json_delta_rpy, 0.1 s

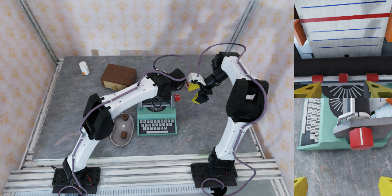R 328 -239 155, -12 64 -76, 99 0 -16, 70. L 331 -65 167, 52 4 -85, -3 -100 -6, 37. Camera -161 14 866, 56 -3 -83, -4 -100 1

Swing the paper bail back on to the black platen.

{"right": {"position": {"x": 0.3, "y": 0.0, "z": -0.2}}, "left": {"position": {"x": 0.0, "y": -0.2, "z": -0.6}}}
